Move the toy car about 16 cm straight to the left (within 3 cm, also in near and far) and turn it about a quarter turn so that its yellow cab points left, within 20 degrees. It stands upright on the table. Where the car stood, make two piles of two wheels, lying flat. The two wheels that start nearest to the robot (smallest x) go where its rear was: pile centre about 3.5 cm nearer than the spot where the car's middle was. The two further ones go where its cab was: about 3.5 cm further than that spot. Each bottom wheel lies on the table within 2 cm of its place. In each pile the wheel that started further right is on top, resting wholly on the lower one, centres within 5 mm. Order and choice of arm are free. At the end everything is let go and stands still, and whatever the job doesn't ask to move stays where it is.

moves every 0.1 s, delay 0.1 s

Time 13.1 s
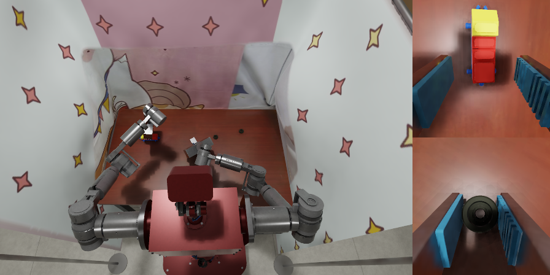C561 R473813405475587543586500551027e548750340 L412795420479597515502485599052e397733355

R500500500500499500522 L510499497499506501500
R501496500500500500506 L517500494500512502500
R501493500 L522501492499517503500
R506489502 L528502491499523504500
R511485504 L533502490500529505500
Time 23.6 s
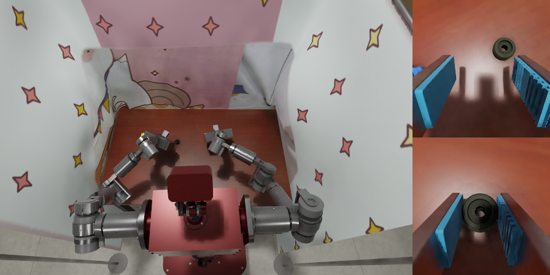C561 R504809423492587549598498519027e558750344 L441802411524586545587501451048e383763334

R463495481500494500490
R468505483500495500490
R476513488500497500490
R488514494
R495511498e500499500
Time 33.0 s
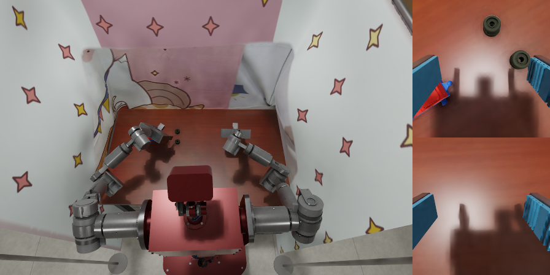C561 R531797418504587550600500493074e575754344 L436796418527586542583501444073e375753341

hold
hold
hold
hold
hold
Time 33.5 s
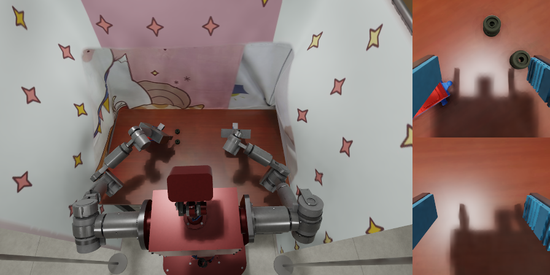C561 R531797418504587550600500493074e575754344 L436796418527586542583501444073e375753341

done
